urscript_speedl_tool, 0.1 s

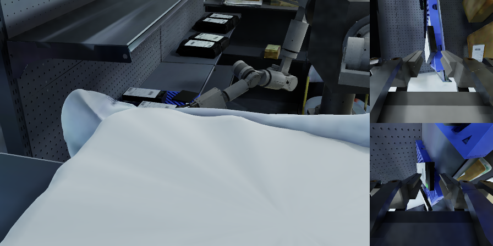R -39 658 1185, -83 34 -43, 36 93 6, 37. L -3 659 864, -78 13 61, 6 99 -12, 37. Base. Camera 712, 0 47 88, 100 0 0

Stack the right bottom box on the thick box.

speedl(in_tool([0.000, 0.000, 0.000, 0.00, 0.00, 0.00]), a=5) # right
rq_move(130) # right
speedl(in_tool([-0.003, 0.001, 0.008, 0.00, 0.00, 0.00]), a=5) # left
rq_move(120) # left
set_base([0.000, 0.000, 0.00])
